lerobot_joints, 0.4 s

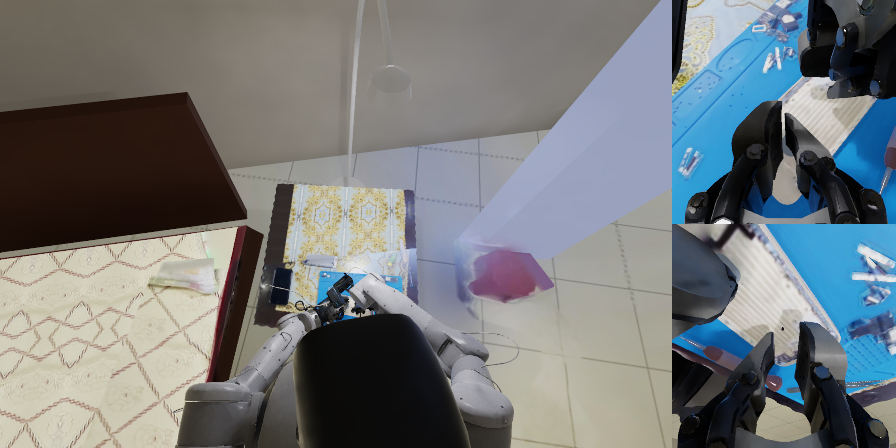R joints -63 -68 28 -86 -56 12 86, 325 -73 25, 0 -1 -100, 68 -73 1, 16. L joints 94 -80 -54 -68 97 -22 13, 342 -14 31, 50 -78 -38, -84 -54 0, 0. Camera 65 30 1277, 43 0 -90, 2 -100 0
{"right_j1.pos": -63.1, "right_j2.pos": -68.3, "right_j3.pos": 27.7, "right_j4.pos": -85.6, "right_j5.pos": -56.3, "right_j6.pos": 12.1, "right_j7.pos": 86.4, "right_grip.pos": 13, "left_j1.pos": 94.1, "left_j2.pos": -80.0, "left_j3.pos": -54.3, "left_j4.pos": -67.9, "left_j5.pos": 96.6, "left_j6.pos": -21.9, "left_j7.pos": 12.9, "left_grip.pos": 0}

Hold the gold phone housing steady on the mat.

{"right_j1.pos": -61.1, "right_j2.pos": -56.9, "right_j3.pos": 25.5, "right_j4.pos": -102.0, "right_j5.pos": -50.5, "right_j6.pos": 17.5, "right_j7.pos": 83.3, "right_grip.pos": 23, "left_j1.pos": 100.6, "left_j2.pos": -74.3, "left_j3.pos": -57.2, "left_j4.pos": -82.8, "left_j5.pos": 93.0, "left_j6.pos": -24.1, "left_j7.pos": 6.3, "left_grip.pos": 0}
